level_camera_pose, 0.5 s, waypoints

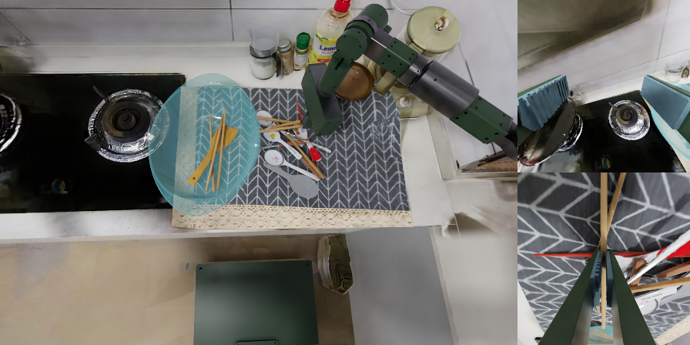R 158 647 341, -6 100 -2, 19 -1 -98, 5. L -366 263 220, -5 36 93, 95 31 -7, 86. Camera 682, 3 96 29, 100 -3 0
R539662335494600498519499402005 L409566305495536593595531493086

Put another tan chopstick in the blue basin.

R543635336501600500519500402000
